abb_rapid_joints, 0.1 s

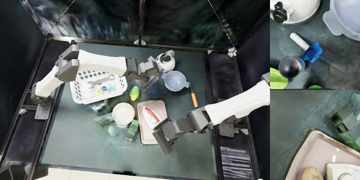R joints 28 93 54 -21 5 -19, -110 -148 57, -12 49 -86, 77 60 23, 50. L joints 9 138 113 -37 -14 -24, 145 -44 22, 33 -39 -86, -76 -66 0, 51. Camera -259 -10 832, 41 2 -91, 9 -100 2
T_ROB_R: MoveAbsJ [27.7,92.9,54.3,-21.5,4.5,-19.5], vmax, fine, tool0;
T_ROB_R: g_MoveTo 49.9;
T_ROB_L: MoveAbsJ [9.3,137.6,112.8,-37.3,-13.6,-24.5], vmax, fine, tool0;
T_ROB_L: g_MoveTo 51.2;

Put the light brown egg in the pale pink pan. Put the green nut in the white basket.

T_ROB_R: MoveAbsJ [27.7,93.9,54.3,-21.6,4.5,-20.0], vmax, fine, tool0;
T_ROB_R: g_MoveTo 50.4;
T_ROB_L: MoveAbsJ [9.4,138.1,112.7,-37.4,-13.4,-24.4], vmax, fine, tool0;
